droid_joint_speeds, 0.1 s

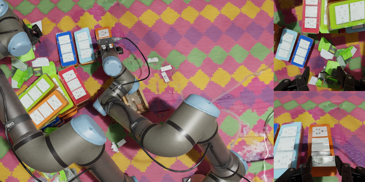R joints -51 -131 -89 -17 70 31, 765 97 85, 63 4 -78, 4 -100 -3, 56. L joints -66 -129 -47 -93 89 -183, 753 415 275, 0 1 -100, -44 90 1, 66. Camera 228 41 1315, 23 -4 -97, -16 -99 0

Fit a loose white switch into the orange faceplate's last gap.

[-0.01, 0.00, 0.01, -0.03, 0.02, -0.02, 0.47, 0.00, 0.00, 0.00, 0.00, 0.00, 0.00, 0.25]
